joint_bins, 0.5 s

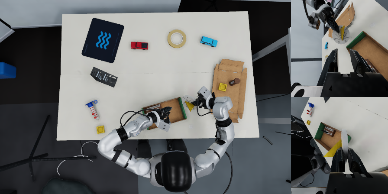R joints -59 -55 16 4 7 85 91, 304 -151 150, 12 66 -75, 65 -62 -44, 10. L joints -96 77 -84 -36 -35 9 -16, 261 -12 196, 30 -81 -51, -67 20 -71, 28. Camera 224 109 1222, 11 0 -99, -4 -100 0

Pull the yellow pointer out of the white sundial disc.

127 153 112 139 175 137 89 0 128 128 128 128 128 128 128 89
